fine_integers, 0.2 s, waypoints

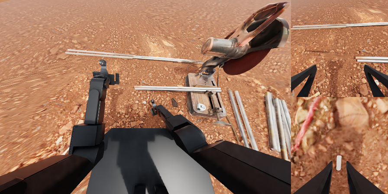R 496 -69 23, 21 8 -97, 41 -91 1, 29. L 617 269 401, 86 8 -51, 2 -99 -13, 100. Base. Camera 217 24 809, 49 0 -87, 1 -100 0
49587,-6857,2309,-30188,-6445,-3467,2863,61734,26887,40071,-26263,729,-14837,9953,0,0,0

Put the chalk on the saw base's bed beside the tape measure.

49651,-6915,1767,-30348,-5961,-3403,2816,61732,26887,40067,-26283,738,-14843,9933,8,11,-1
